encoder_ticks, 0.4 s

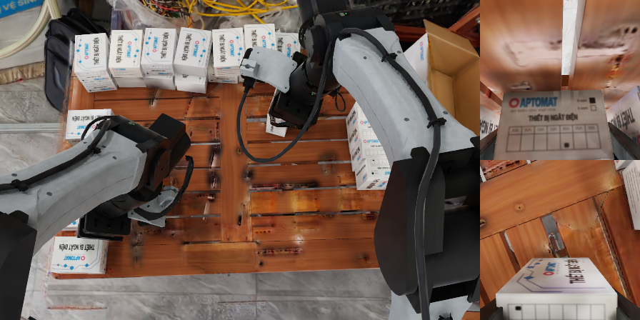R joints 17 126 102 -59 -17 -60, 421 -50 53, 4 33 -94, 98 -21 -3, 51. L joints -21 102 54 -63 -32 56, 222 239 26, -10 60 -79, -99 -13 2, 63. Camera 100 -15 703, 32 3 -95, 10 -99 0
2239,3480,3212,1381,1849,1368,51,1809,3212,2659,1335,1689,2682,63

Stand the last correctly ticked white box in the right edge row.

2239,3428,3273,1289,1866,1461,9,1866,3103,2660,1326,1773,2773,64
